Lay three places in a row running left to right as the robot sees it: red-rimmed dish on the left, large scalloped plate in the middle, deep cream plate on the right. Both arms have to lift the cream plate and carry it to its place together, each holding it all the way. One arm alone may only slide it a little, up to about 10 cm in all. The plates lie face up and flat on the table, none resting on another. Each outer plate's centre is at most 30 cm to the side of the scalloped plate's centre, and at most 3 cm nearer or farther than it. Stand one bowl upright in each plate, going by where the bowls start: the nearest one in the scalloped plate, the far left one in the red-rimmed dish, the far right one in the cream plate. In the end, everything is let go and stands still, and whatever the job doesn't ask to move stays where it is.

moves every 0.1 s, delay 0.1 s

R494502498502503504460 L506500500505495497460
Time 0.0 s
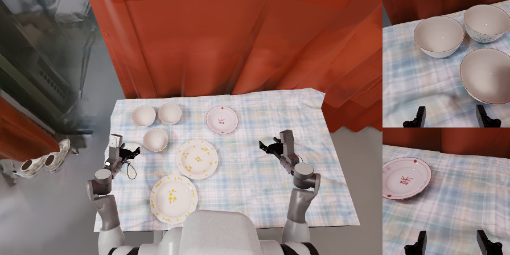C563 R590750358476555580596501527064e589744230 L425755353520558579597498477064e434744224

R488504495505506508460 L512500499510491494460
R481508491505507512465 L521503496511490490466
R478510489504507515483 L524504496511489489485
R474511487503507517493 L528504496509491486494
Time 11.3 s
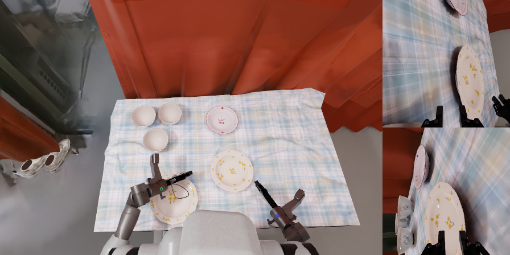C563 R576768311464538585535590474020e587715180 L493768320578541547551414492022e418735212

L471502479497496500500
L471501479497496499500e484477475
L471502478498496499500e485475475
L471503478498497500500
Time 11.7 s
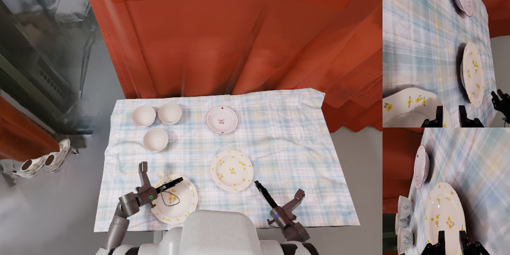C563 R576767311464538585535590474020e587715180 L482768312576541550549413497022e413726202

L471503478497497500500
L471501479497496499500
L471502479497496499500
L471502478497496500500
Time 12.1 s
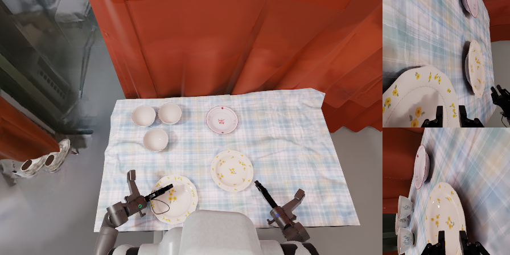C563 R576767311464538585535590474020e587715180 L472768305575541552547412502022e410718194

L471503478497497500500
L472503479498497499500
L471505479497496500500e504481483
L471505478497496500500
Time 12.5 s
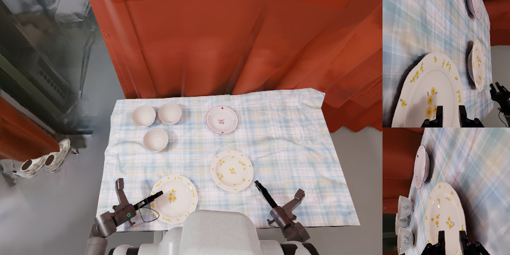C563 R576767311464538585535590474020e587715180 L459769296573541555545411507022e410709187

L482503486498498500500
L484505488498498500500
L483503488498498499500
L481506487498497500500
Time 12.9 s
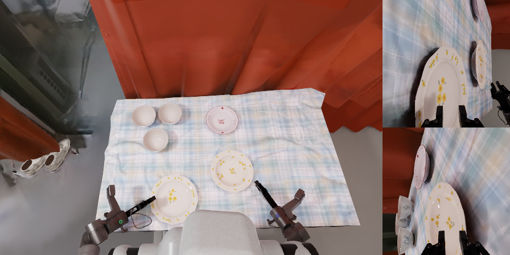C563 R576767311464538585535590474020e587715180 L453769292572542555544411510022e411705183

L489503492
L491504493
L491504494
L490505494
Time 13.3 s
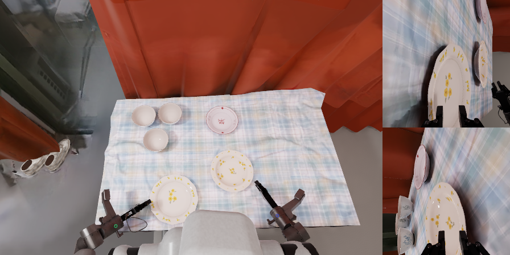C563 R576767311464538585535590474020e587715180 L449771289571542556543411511022e411702182

L492504495
L493503496
L494503496499500501500
L494503496
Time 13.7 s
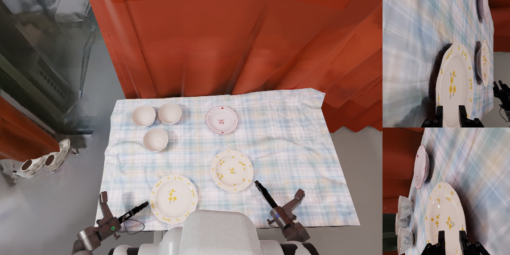C563 R576767311464538585535590474020e587715180 L446772287571542556544411512022e411701181

L494503496
L495502497
L497501499
hold
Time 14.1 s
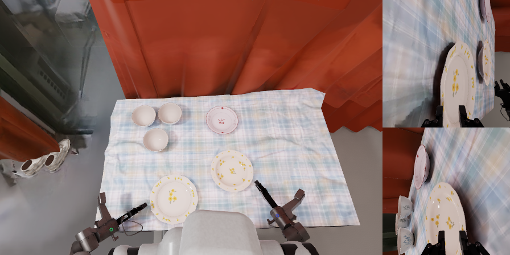C563 R576767311464538585535590474020e587715180 L445772286571542556544411512022e410700182

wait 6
L503509501
L507518502500499500500
L515518504
L519515505
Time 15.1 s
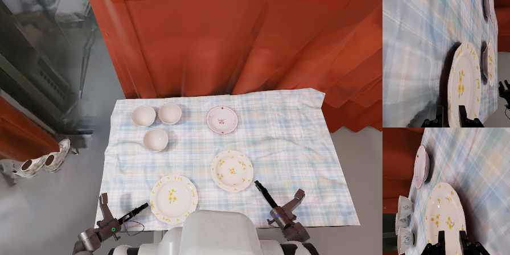C563 R576767311464538585535590474020e587715180 L449779287570543557545411513022e411703183

L519509506
L517505506
L510501504500500499478
L504500502500500499478
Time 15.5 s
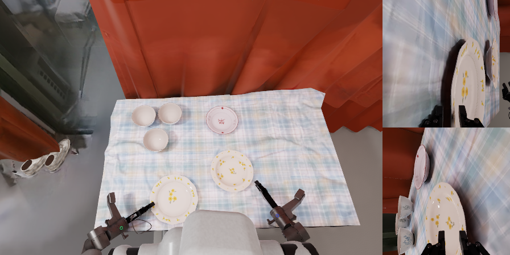C563 R576767311464538585535590474020e587715180 L453781288570543557544411513011e412706183

L502500501500500499489
L501501500500500500495
L501501499500500500495
L501501499500500500495
L502494501501500495495
L502488503503500490495
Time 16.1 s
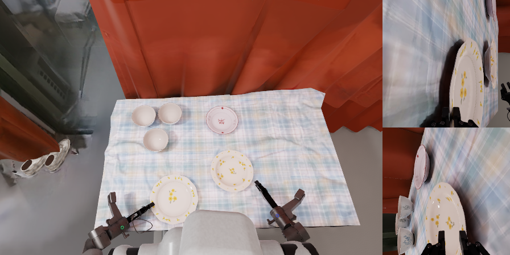C563 R576767311464538585535590474020e587715180 L454780289572540557541410512005e412707184

L502483506504500488495
L502481507503500489500
L501486506502500494500
L501491505502500497500
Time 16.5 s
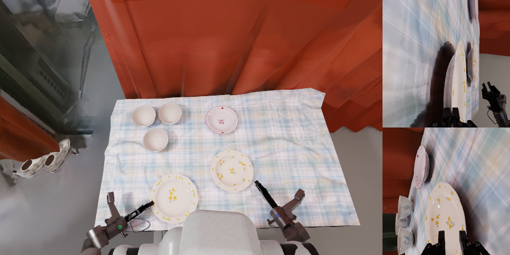C563 R576767311464538585535590474020e587715180 L454775290576530558530405510003e411708185

L501493503
L502493503
L502493503
L502493503
L502495502
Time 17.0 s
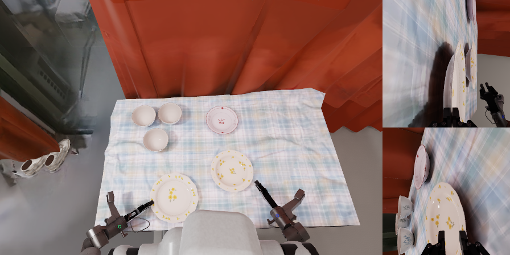C563 R576767311464538585535590474020e587715180 L454774291576529558529405509003e411708186

L501497501
L500498501
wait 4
L503496512
L506492523500501500497
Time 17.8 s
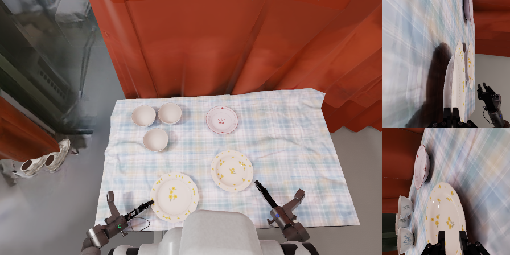C563 R576767311464538585535590474020e587715180 L455773294576528558528404509003e410711188

L509490530501502500497
L510492531501503500497
L510496532
L508500533501502501497
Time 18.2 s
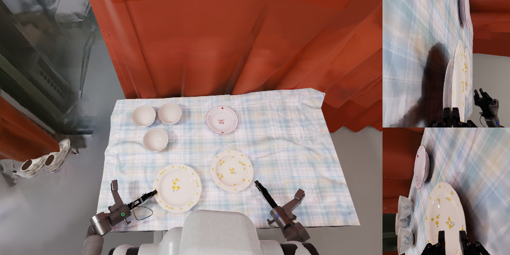C563 R576767311464538585535590474020e587715180 L459770305578527556528404508003e409717194

L508506532
L508509531500501500497
L505507519e493508520
L504506516500501500497e493505518
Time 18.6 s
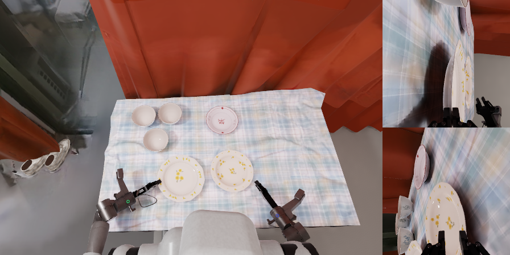C563 R576767311464538585535590474020e587715180 L463772316579527555528404507003e408724205

L504510516
L504510516
L503508513500500501497
L502510506498500505497
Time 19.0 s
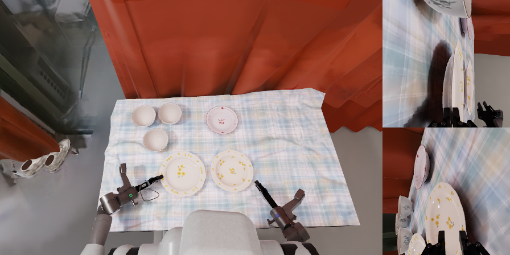C563 R576767311464538585535590474020e587715180 L464775322579529554530405507003e407726210

L500511502497500508497e495497503
L500509500498500507497e495496501
L499510499498500507498
L499511498498500507498
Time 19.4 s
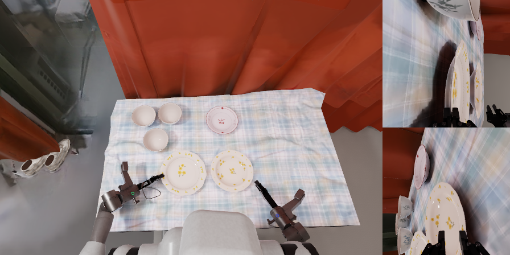C563 R576767311464538585535590474020e587715180 L465777323577535554537407508003e407726211

L498514498498500507498
L498515497497500507498
L498513496497500505515
L498510496498500503514
